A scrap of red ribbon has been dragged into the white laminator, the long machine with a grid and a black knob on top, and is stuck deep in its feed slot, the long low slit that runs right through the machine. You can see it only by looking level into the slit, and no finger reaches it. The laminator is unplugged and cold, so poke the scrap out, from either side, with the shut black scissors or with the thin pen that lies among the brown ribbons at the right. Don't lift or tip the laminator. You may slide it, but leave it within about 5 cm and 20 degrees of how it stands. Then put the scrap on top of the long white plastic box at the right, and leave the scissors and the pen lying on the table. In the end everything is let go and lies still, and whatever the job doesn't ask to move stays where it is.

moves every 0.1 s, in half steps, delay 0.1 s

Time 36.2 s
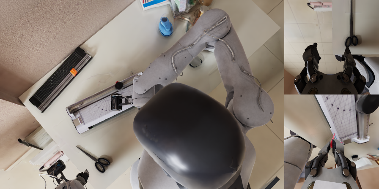C579 R501793300493600501499499600005e565709346 L434801218489598513576500565078e432659196

R554500550500506500496
R554500550500506500496
R554500550502506501496
R554500550502508501496
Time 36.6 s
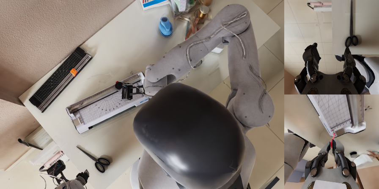C579 R512792310493600501502499600005e580707348 L434801218489598513576500565078e432659196

R554500550500508500496
R554500550500506500496
R556500551500506500496
R557500549500508500496
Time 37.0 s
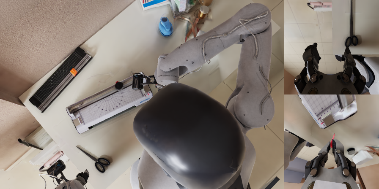C579 R523792319493600501506499600005e596706347 L434801218489598513576500565078e432659196

R557498549500508500496
R557498549500506500496
R556500551502508501496
R555500548500508500496
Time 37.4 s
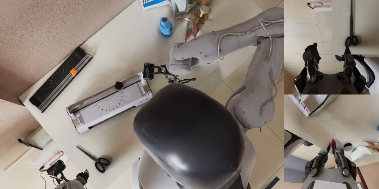C579 R534792329492600502509499600005e611705343 L434801218489598513576500565078e432659196

R556500546500508500496
R556500551500508500496
R556500551500508500496
R556500551502508501496
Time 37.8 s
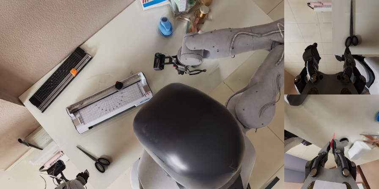C579 R545792338492600502513499599005e624706335 L434801218489598513576500565078e432659196

R557502549500508500496
R559502550500508500496
R556500553500508500496
R555498552500508500496
